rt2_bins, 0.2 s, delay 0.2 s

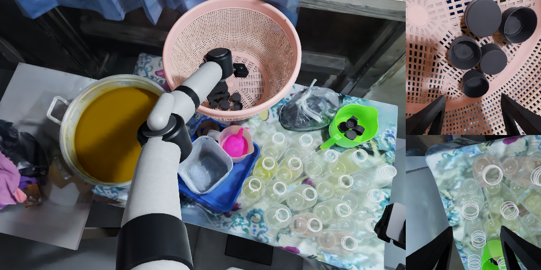R 179 -228 274, -7 4 -100, 24 97 2, 48. L 517 223 64, -16 0 -99, -85 -51 14, 58. Camera 122 84 919, 28 16 -95, 21 -97 -10

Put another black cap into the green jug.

0 128 128 128 128 128 128 115 127 128 120 128 128 128 85
